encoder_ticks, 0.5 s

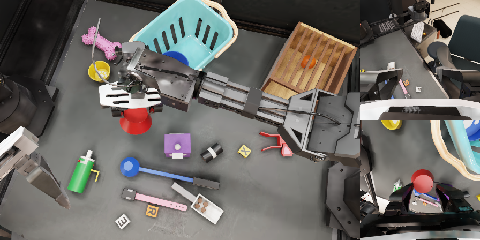R joints -7 46 -45 4 79 60, 51 125 101, -8 19 -98, 39 -90 -20, 62. L joints -31 -27 24 2 45 -1, -186 142 330, -39 -66 -64, -86 51 0, 70. Camera -115 -29 700, 28 8 -96, 24 -97 -1
1969,2574,1537,2097,2947,2729,62,1694,1735,2322,2072,2558,2038,70

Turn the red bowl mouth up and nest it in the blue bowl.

1856,2440,1689,2442,2910,2899,50,1727,1708,2371,2247,2561,2149,26
